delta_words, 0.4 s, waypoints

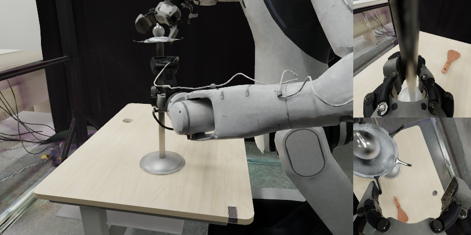R -75 56 813, -51 74 -43, -81 -24 54, 120. L -54 220 755, -40 5 92, 92 1 40, 14. Camera 450, 0 36 93, 100 0 0

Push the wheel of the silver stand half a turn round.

R left 48 down 5 near 1 tipnear 1 ccw 5 tipright 1 L right 0 tipaway 0 close 14
